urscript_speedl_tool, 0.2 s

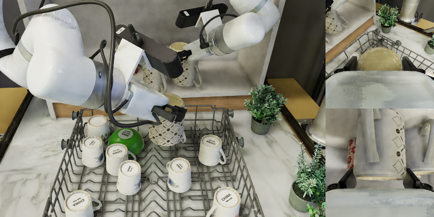R 79 406 841, -47 57 67, -82 0 -57, 79. L 19 363 502, 63 58 52, 64 0 -77, 80. Camera 601, 1 59 80, 100 -1 0

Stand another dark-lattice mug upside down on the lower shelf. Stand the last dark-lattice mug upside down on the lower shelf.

speedl(in_tool([0.000, 0.000, 0.000, 0.00, 0.00, 0.00]), a=5) # right
rq_move(82) # right
speedl(in_tool([0.066, -0.347, 0.198, 0.74, -0.03, -0.51]), a=5) # left
rq_move(83) # left
